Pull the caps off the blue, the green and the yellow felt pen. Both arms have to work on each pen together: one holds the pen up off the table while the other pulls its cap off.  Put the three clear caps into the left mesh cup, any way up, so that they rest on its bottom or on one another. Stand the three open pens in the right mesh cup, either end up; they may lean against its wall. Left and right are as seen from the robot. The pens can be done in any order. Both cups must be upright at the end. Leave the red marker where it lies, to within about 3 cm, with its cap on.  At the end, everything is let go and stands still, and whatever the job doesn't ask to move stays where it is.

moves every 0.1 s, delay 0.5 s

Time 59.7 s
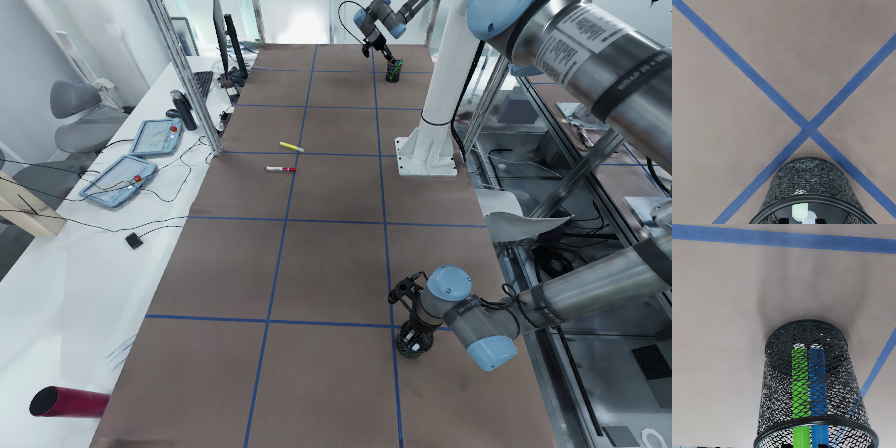C555 R585704685569572502497500600020 L551713299497599490575509566020

R471460464 L501461504494499489500
R471461461 L499462505494499489500
R474467464 L499466505495499491500
R478471469 L499471504496499492500
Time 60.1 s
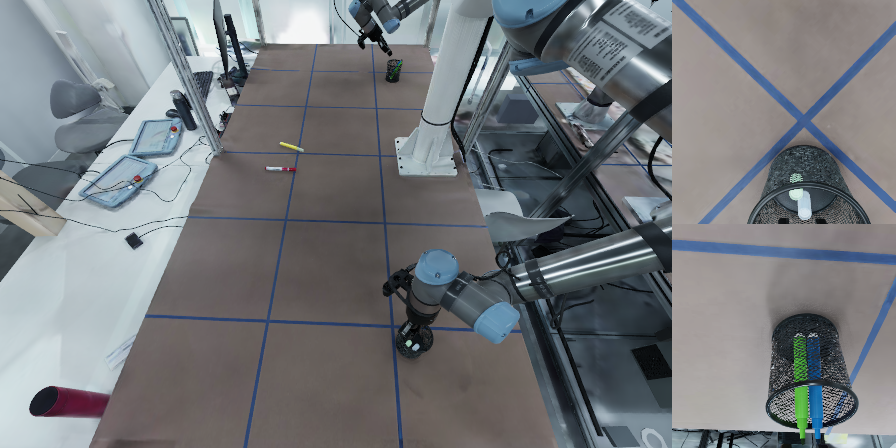C555 R578692683569572502498500600020 L551705300506599484575505566020

R485480478 L499479503497499494500
R491487487 L500487502498500496500
R495492493 L500493501
R498496497 L501496501
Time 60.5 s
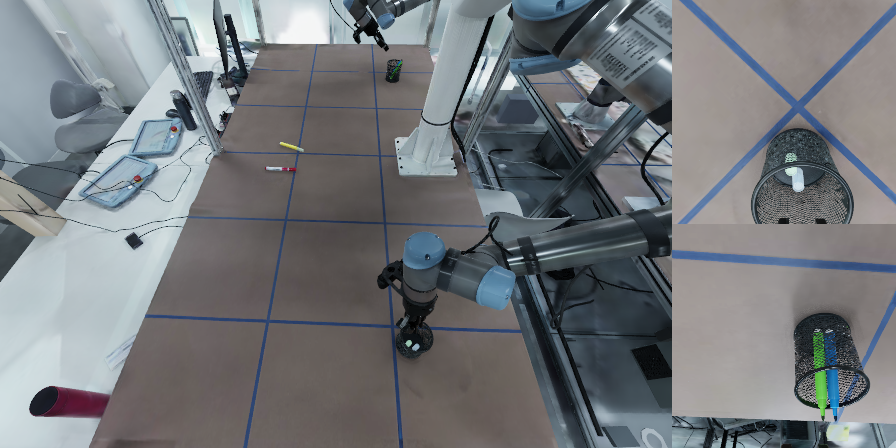C555 R570683674569572502498500600020 L551696301516597479575502566020

R499497499 L501498500
hold
hold
hold
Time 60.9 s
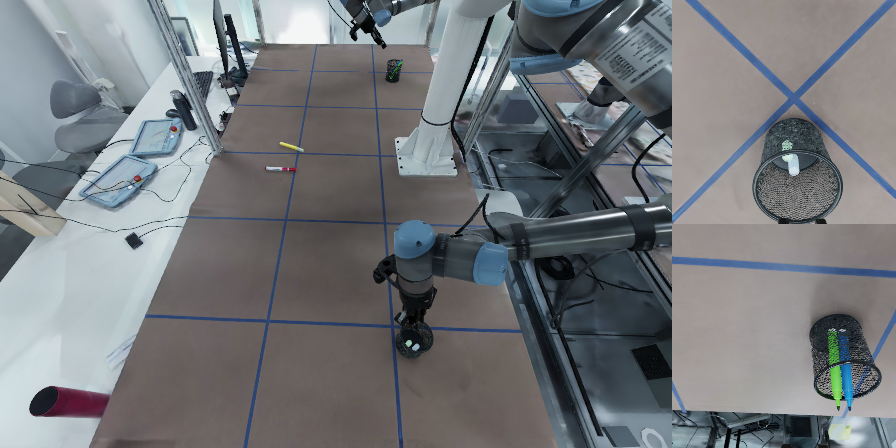C555 R567679669569572502498500600020 L551691302520595477575500567020

hold
hold
hold
hold
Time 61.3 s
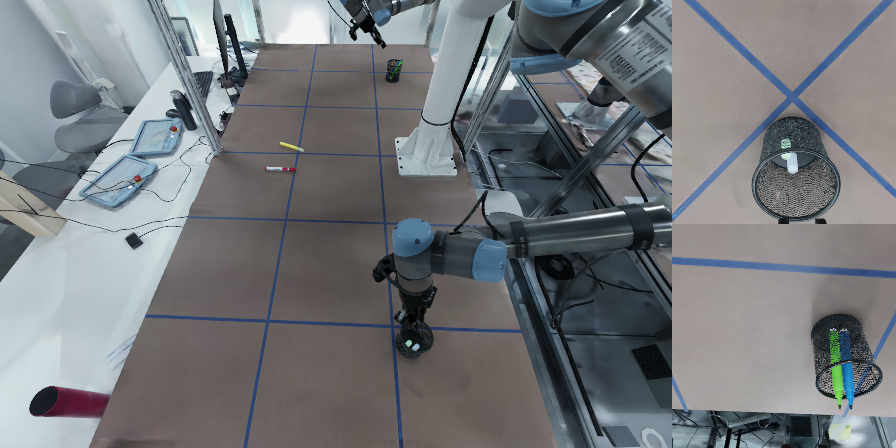C555 R567678669569572502497500600020 L551691302521595477575500566020

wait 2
R498502500
R490507498502499501500
R478515496504498502500
R462525492507498504500
R445535487510497506500
R429544479512497509500
R413552469514497511500
R400559457515497515500
R388563442516498518500
